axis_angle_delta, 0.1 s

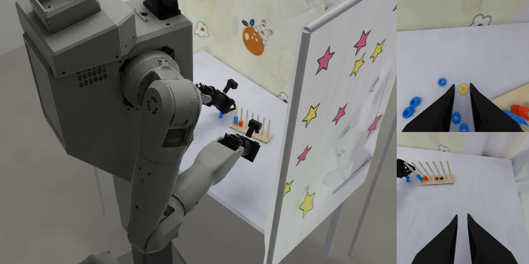R 437 -15 148, 69 26 -67, 35 -94 -1, 19. L 587 334 32, 74 6 -67, 8 -100 0, 29. Base. Camera -471 -1095 1563, 38 62 -69, 85 -53 0

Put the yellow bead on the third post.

right position: 0.0 0.0 0.0; rotation: 0.12 0.32 0.94 0.1; gripper: 2.0
left position: 0.1 0.1 -0.1; rotation: 0.02 -1.00 -0.03 0.2; gripper: 3.0
